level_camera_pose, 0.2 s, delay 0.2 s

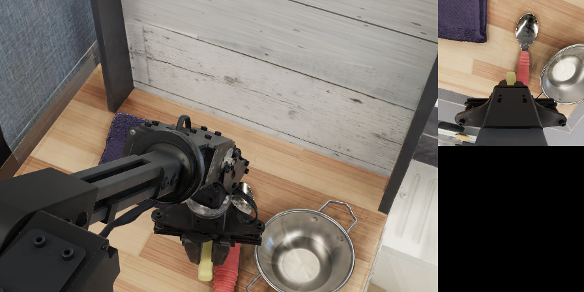R -11 557 285, -2 100 -3, 99 2 -11, 13. Camera 600, 0 81 59, 100 0 0
R497639321498600497599502489013

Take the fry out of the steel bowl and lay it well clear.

R490642322499600498598500482000
